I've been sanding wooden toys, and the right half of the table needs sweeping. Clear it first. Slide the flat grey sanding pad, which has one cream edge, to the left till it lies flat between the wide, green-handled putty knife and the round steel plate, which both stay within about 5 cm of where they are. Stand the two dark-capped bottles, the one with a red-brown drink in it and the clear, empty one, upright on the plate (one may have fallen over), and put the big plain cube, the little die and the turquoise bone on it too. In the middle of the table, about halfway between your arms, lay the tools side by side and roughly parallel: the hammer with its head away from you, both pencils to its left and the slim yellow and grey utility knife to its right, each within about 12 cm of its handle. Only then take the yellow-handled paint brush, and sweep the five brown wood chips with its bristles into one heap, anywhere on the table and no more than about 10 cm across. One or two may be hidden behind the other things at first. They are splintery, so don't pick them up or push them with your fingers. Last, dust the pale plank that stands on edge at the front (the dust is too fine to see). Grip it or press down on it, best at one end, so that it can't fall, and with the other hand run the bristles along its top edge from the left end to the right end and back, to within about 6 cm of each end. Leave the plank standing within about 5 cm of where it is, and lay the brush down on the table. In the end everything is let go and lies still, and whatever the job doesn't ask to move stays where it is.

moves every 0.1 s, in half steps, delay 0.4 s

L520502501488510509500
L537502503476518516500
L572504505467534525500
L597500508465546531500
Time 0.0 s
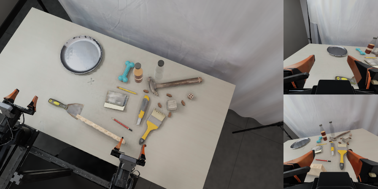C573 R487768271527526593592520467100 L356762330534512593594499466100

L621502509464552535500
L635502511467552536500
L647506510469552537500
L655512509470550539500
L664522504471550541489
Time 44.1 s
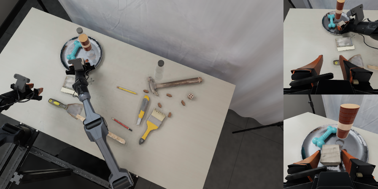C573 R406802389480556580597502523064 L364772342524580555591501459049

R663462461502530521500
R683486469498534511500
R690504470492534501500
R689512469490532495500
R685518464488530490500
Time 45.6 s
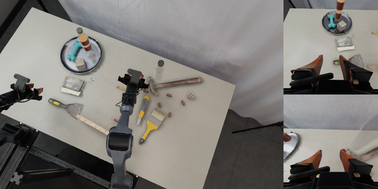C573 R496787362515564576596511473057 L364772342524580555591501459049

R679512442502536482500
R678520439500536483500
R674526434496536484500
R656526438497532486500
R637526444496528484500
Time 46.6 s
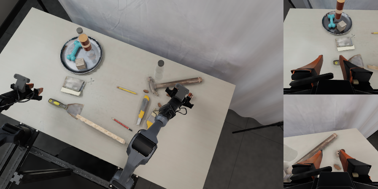C573 R561792340553559561578494437052 L364772342524580555591501459049

R516506496
R515506494
R515508494
R514508492
R514508492
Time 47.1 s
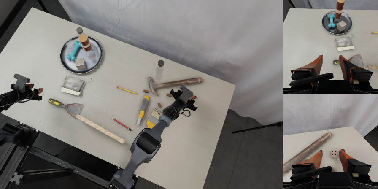C573 R564796339555559559576494436052 L364772342524580555591501459049

R515508494
R514510492
R514510492
R514510492
R514510492
R524530495501506497500
R532552499502508499500
R538566498502508499500
R540570498500508500500
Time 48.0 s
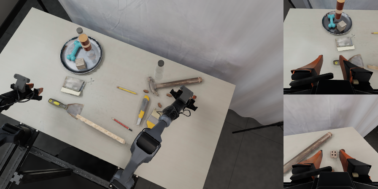C573 R564795339555559560576494436052 L364772342524580555591501459049

R535556497502508499500
R531542497502506499500
R524526495502504499460
R519514495501504497460
R515508494501504497463
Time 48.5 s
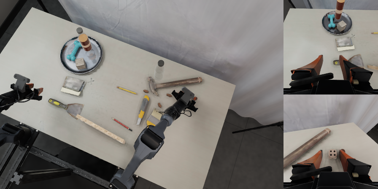C573 R568806340556559558574495433052 L364772342524580555591501459049

R512508493501504497475
R512508493500502496475
R512508493500502496475
R512484491
R510460492
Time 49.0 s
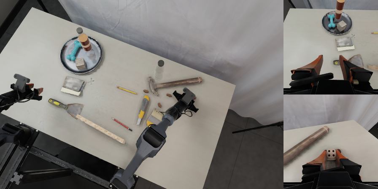C573 R570808340556559558574496432026 L364772342524580555591501459049

R509440490
R509428490
R509452490
R510476492
R510496492
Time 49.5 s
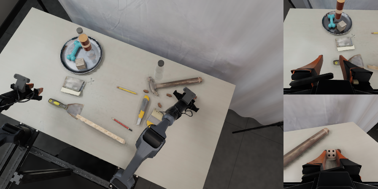C573 R570803341557558558574495433026 L364772342524580555591501459049

R508504493
R510502492
R510502492
R510502492
R510502492
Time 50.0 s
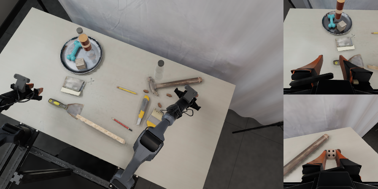C573 R570797341557558558574495433026 L364772342524580555591501459049

R510502492
R510502492
R510502492
R510502492
R510502492
R495490498499500503490
R480480503497496503490
R427480521494482507490
R379486537491468510490
R335504546487456511490
R318516544483452513490
R316520538483452511490
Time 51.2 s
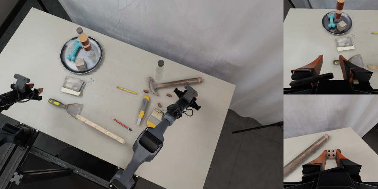C573 R568793341555559559575496434026 L364772342524580555591501459049

R317518536482450509490
R321514542486450508490
R323512546488452507490
R328510555490454508490
R333502566494454507490
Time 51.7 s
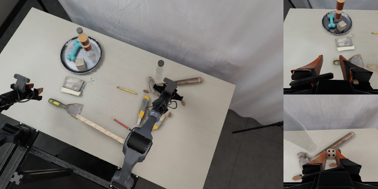C573 R532792352529567568592499462026 L364772342524580555591501459049

R335502573496452506490
R335512573495452504490
R337516573495452504490
R337516573494452502490
R337512573500454500490
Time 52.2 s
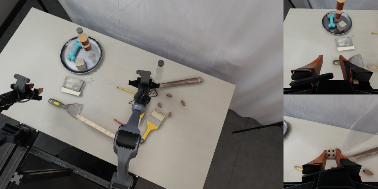C573 R495790365502570571600502495026 L364772342524580555591501459049

R340510574504458499490
R340508569509460496490
R339508566514464497490
R346514552516468496490
R355520540518470497490
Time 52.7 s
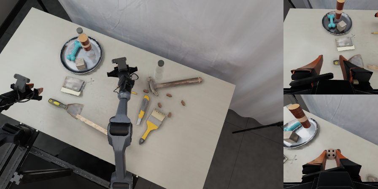C573 R460790381477569568596503529026 L364772342524580555591501459049

R381542526515476499490
R405562519513482499490
R445578512508488499490
R474584510504496500490
R495570510
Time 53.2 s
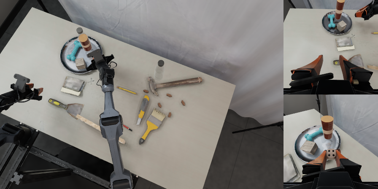C573 R427791392461561569586497551026 L364772342524580555591501459049

R506552511
R507532508
R507518506
R506516504
R507518502
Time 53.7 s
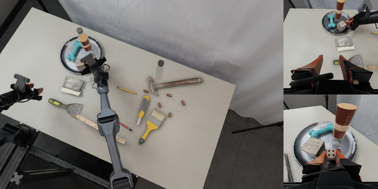C573 R419805393457559568582495556026 L364772342524580555591501459049

R507518502
R507518502
R507516502
R508516503
R505514502
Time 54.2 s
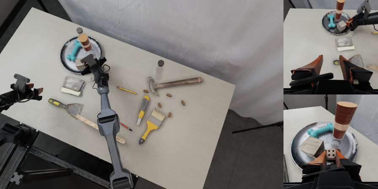C573 R419805393457558569583495556026 L364772342524580555591501459049

R505514502
R505512502
R505510502
R505510502
R505510502
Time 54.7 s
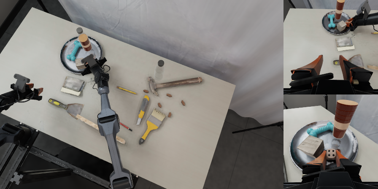C573 R420806393457558569583495556026 L364772342524580555591501459049

R505510502
R505510502
R505510502
R503508501
R503506501
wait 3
R503496501
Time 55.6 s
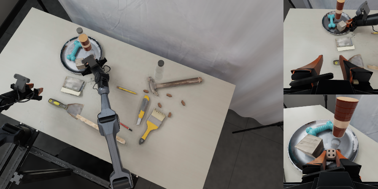C573 R420807393457559569583495555026 L364772342524580555591501459049

R503496501
R503498501
hold
hold
hold
R503498501502500499518
R503498501502500499518
R502498499500500500514
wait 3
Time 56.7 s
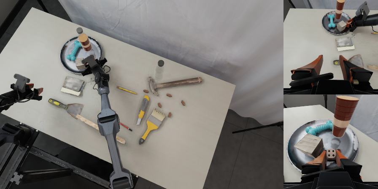C573 R420807394457558569583495555040 L364772342524580555591501459049

hold
R506470493
R508444486
R530406478501508497500
R551382470503514497500
R599400469509536495500
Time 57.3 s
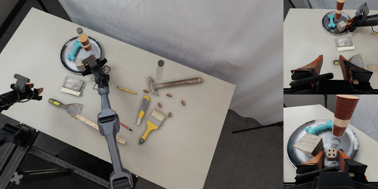C573 R420808393458559569583495555042 L364772342524580555591501459050

R639428471514552492500
R665458467521562494510
R671472460526564494510
R669474455529560498514
R667468449532558501509
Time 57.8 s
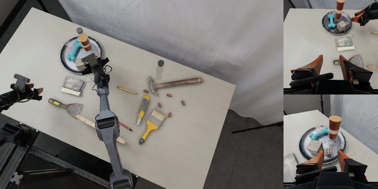C573 R432789387470558576590492542042 L364772342524580555591501459049

R663464444537554501514
R660464441539550500510
R656464438541548501514
R653462435544546503510
R646462434543544501509
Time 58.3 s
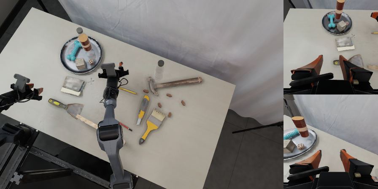C573 R467785377508544589599486498064 L364772342524580555591501459050

R637464433540542500505
R619468442536536499500
R605474449532530499500
R580488480522522500500
R562504504513514499500
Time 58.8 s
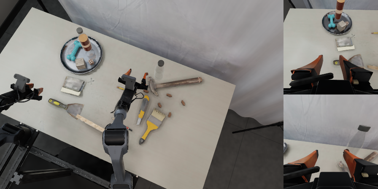C573 R499779363539520590592492462081 L364772342524580555591501459049

R533514513504506500500
R515510511
R504502509
R501500508
R501500508
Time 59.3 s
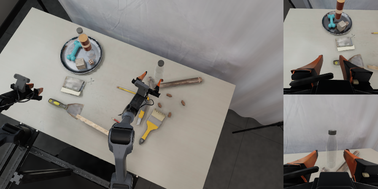C573 R515777358553508584585498447081 L364772342524580555591501459050

R500502506
R500502506
R500502506
R500502506
R500502506
R500500506
R500498504
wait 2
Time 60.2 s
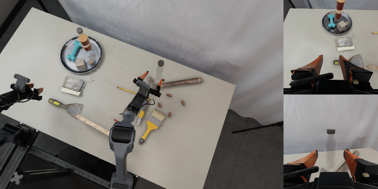C573 R515777359553508584585499447081 L364772342524580555591501459049

hold
R509506518
R519512533
R529520547
R531528554
R528532551
R524530546
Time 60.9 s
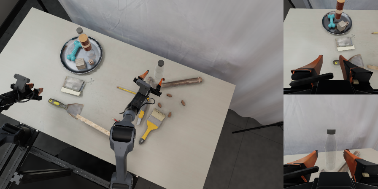C573 R517777362554506584584499446081 L364772342524580555591501459050

R518526536494500502500
R513522529494500500500
R506516517494500500495
R503512507494500500495
R501510502494500502490
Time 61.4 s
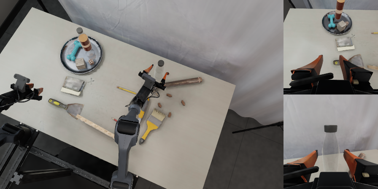C573 R523781371554505584584501446081 L364772342524580555591501459050

R502510499496500501490
R502510499496500501490
R502508499496500501490
R500508500496500501490
R500508500496500501490
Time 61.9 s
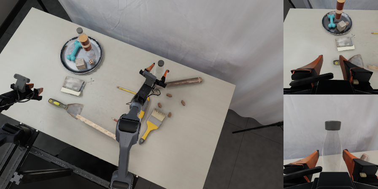C573 R524782374554505584584500446069 L364772342524580555591501459050

R500506500496500501490
R500506500496500501490
R500508500496500501490
R500506500496500501490
R500506500496500501495
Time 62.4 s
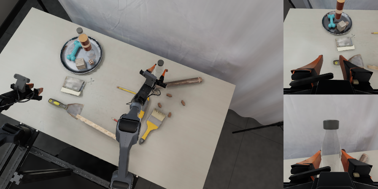C573 R524782373554505584584500446054 L364772342524580555591501459050

R500508500496500501495
R499482498496500501495
R499456498496500501505
R499436498
R500418496
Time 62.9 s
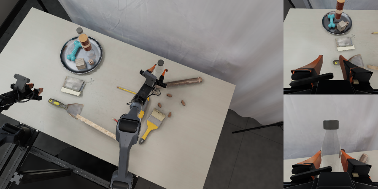C573 R524782373554505584584500446053 L364772342524580555591501459050

R500438496
R501464497
R501484497
R501490497
R502490499
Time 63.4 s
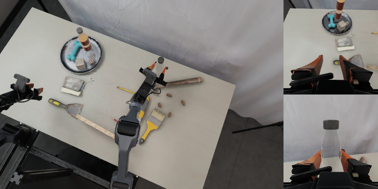C573 R524773374553507584585499447053 L364772342524580555591501459050

R502488499
R499488498
R499488498
R500488500
R500488500
R499488498
R499488498
R499488498
R483476511498492501500
R464462522498484501500
R419464546496468501500
R380468567496454501500
R346480578496444500500
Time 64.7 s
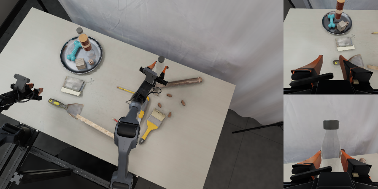C573 R524773374553508584585499447053 L364772342524580555591501459050

R325490580495440498500
R320500577495442498500
R322508572495446498500
R322512566495448498500
R321512559496450495500
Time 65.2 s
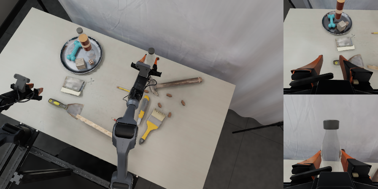C573 R503766385528509596596499472053 L364772342524580555591501459050

R321510553496454495500
R322508549496456495500
R324498544499462498500
R328492538501466502500
R338492525504472505500
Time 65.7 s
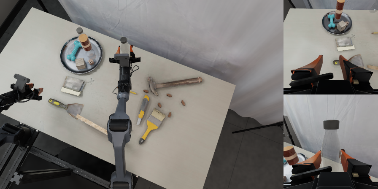C573 R468768399492511599600497508053 L364772342524580555591501459050

R349496515507476506500
R379522508507482506500
R406546501505488507500
R445566502501494504500
R473570502
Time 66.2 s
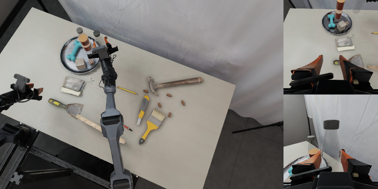C573 R434767407469507595595497531053 L364772342524580555591501459050

R490552502
R494532500
R491506499505498502500
R490494497
R490494497
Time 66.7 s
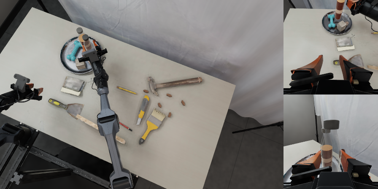C573 R423781407464506593593499536053 L364772342524580555591501459050

R493494498
R493496498
R490496497
R490494497
R493494498
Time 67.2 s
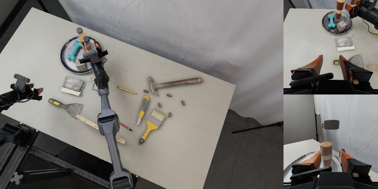C573 R423782408464505593593499536053 L364772342524580555591501459050

R491494499
R490494497
R492496497
R492496497
R492496497
R492496497501500502526
R493496498501500502526
R493496498501500502516
R490496497
